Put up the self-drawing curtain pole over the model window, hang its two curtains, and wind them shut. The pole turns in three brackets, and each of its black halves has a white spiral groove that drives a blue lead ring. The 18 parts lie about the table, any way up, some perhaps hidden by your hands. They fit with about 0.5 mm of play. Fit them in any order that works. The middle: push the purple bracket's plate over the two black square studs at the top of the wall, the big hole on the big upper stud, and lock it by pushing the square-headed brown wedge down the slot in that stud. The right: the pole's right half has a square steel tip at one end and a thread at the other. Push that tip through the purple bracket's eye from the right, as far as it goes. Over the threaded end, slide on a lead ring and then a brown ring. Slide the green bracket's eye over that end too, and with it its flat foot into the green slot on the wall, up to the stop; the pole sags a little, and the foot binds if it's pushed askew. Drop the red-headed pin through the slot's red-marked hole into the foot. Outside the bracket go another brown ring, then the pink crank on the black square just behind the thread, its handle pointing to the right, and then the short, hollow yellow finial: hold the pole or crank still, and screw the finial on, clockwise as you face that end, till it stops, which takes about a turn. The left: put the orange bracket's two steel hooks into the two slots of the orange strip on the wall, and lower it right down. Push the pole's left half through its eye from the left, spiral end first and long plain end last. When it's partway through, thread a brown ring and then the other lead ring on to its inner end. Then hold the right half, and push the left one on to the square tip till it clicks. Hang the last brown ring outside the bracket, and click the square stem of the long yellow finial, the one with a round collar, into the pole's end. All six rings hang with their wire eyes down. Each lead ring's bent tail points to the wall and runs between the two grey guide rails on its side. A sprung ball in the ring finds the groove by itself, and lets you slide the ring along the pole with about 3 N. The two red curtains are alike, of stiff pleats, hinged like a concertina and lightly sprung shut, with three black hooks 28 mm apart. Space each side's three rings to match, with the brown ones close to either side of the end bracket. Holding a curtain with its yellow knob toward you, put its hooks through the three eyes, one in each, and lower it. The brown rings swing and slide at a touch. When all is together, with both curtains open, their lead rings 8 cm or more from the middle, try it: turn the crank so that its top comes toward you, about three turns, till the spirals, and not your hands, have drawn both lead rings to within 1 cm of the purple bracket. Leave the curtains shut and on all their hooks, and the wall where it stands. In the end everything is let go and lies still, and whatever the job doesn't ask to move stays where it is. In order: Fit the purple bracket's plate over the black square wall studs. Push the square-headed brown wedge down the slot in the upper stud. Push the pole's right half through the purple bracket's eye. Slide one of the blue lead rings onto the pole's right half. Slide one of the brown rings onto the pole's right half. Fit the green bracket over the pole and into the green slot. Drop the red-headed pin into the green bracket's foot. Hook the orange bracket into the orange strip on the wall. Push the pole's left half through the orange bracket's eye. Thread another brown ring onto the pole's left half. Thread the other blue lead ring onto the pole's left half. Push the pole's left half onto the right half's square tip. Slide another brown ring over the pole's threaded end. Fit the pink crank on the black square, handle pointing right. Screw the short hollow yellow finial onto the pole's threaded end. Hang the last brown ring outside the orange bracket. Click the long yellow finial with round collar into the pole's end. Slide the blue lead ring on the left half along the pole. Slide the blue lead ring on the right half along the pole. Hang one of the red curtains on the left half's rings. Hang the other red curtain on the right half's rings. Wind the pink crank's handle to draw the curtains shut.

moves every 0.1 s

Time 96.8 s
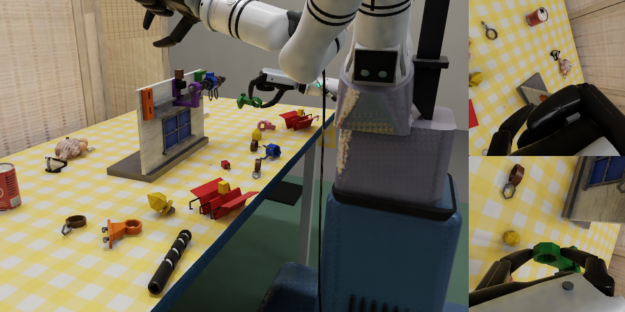C521 R516563544438575477422437501032e599507561 L464508432444573539454433558031e529473346

R478483502484495506490
R478482502485495506490
R478482501485495506490
R478481500484494505490
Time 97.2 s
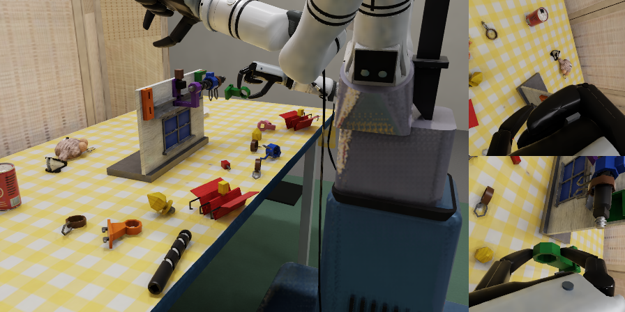C521 R507555544436561454427433512032e593507561 L464508432444573539454433558031e529473346

R478481500484494505490
R478481500484495505490
R478481499484495505490
R484488497490497503490
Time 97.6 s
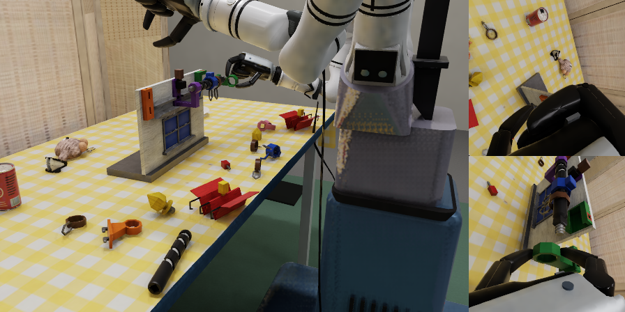C521 R498547544436544436431432523032e587508560 L464508432444573539454433558031e529473346

R491495496496499501490
R494497495497499500490
R494497495497499501490
R495497495497499501490
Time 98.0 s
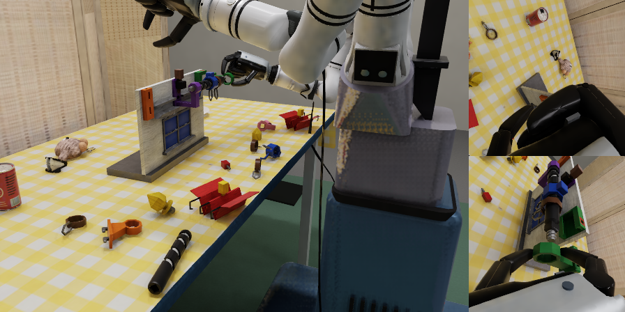C521 R496546542437540433431432524032e585508560 L464508432444573539454433558031e529473346

R495498495498499501490
R496498496
R498499498
hold
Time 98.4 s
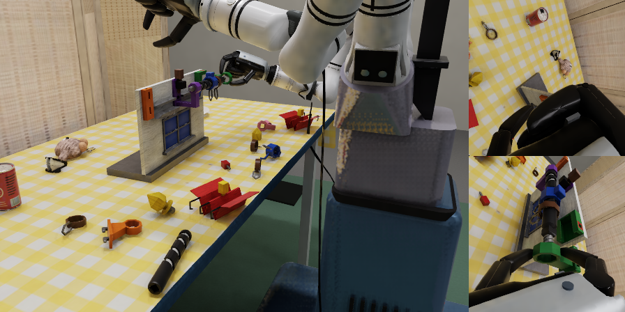C521 R495545541437539432431432525032e584509559 L464508432444573539454433558031e529473346

hold
hold
R498499498499500501490
R497499495499500503490
R497499493
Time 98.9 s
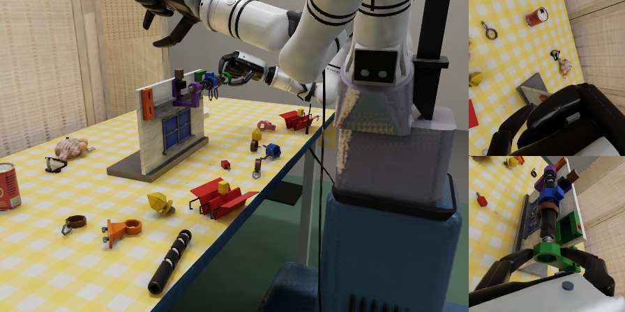C521 R494545540437537432432431526032e584510558 L464508432444573539454433558031e529473346

R497499494
R498498495
R499497495
R500496496
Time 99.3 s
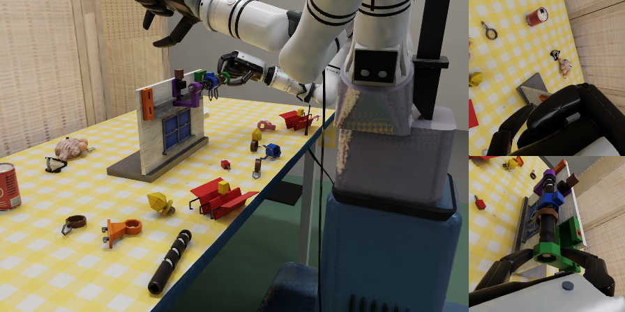C521 R493545537436536432433430526032e583510558 L464508432444573539454433558031e529473346

R500496498
R500498499
hold
hold
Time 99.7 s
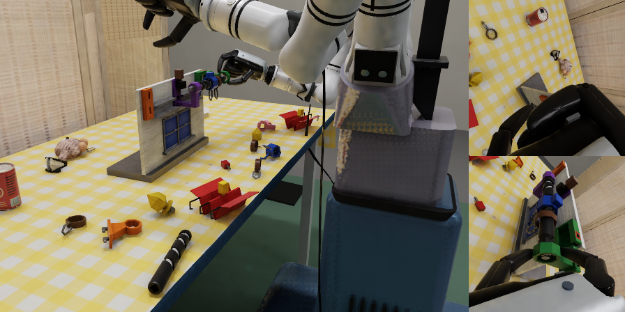C521 R493544537436536432433430526032e583510558 L464508432444573539454433558031e529473346

hold
R499499499
R499499498501500501490
R499499497500500500490
R499500496
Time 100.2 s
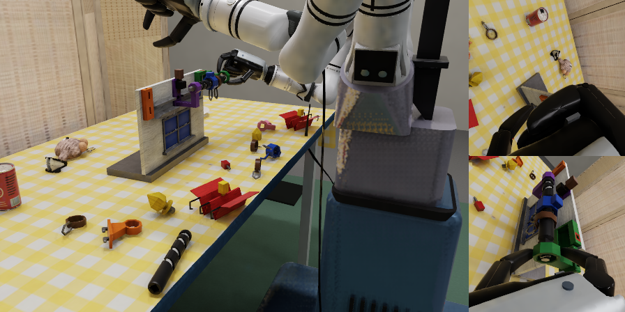C521 R493544536436537432433430525032e583510558 L464508432444573539454433558031e529473346

R499500497
R499500498501500501490
R499500498501500503490
R499499497501500503490
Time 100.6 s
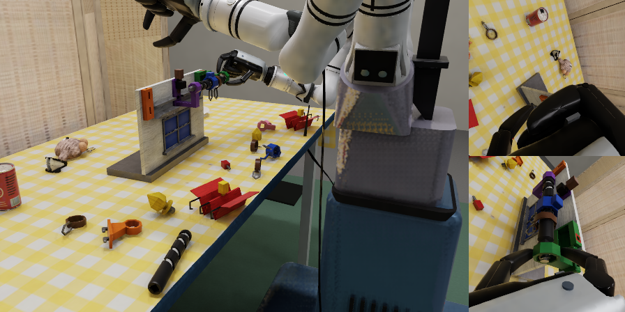C521 R493544536436537433434429525032e582511557 L464508432444573539454433558031e529473346

R499499497
R499499496499500500490
R498499496
R499499495499499499490
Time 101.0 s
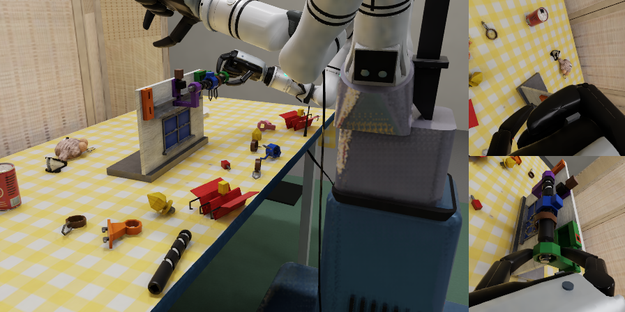C521 R492544536435536434434429525032e582511557 L464508432444573539454433558031e529473346

R499499495
R499499496
R499499496
R499499496
R499499496
R499499496
R499499496
R499499496
R499499496
R499499496
R499499496
R499499496
R499499496
R500499497
R501499499
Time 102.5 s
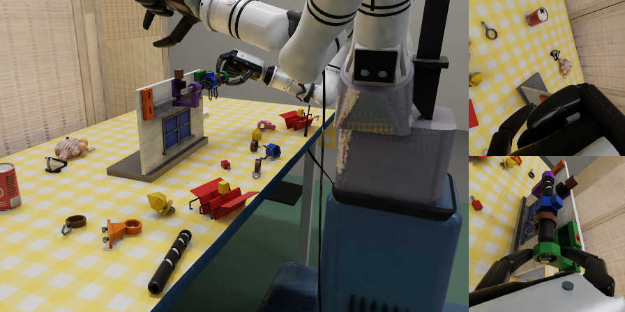C521 R492544536435537433434429525032e582510557 L464508432444573539454433558031e529473346

R501499501
R502500503
R502500504
R503500504
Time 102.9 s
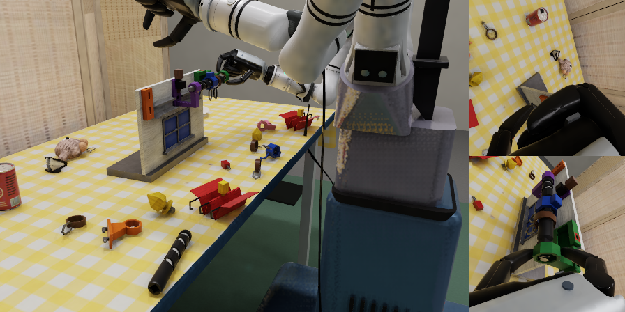C521 R493544537436536432434429525032e583510558 L464508432444573539454433558031e529473346

R503500503
R502500501
hold
hold
R500500499498500499490
